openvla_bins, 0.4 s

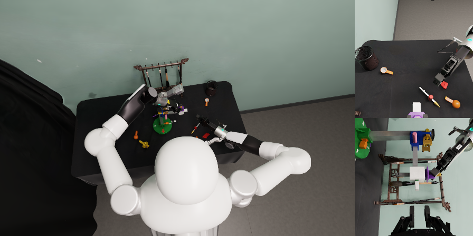R 133 -3 1188, -80 -55 26, 1 -44 -90, 18. L 20 -67 1166, 69 21 69, 16 89 -43, 22. Camera 1267, -2 -43 -90

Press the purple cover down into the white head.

128 128 128 128 128 128 66 128 131 134 128 128 128 0
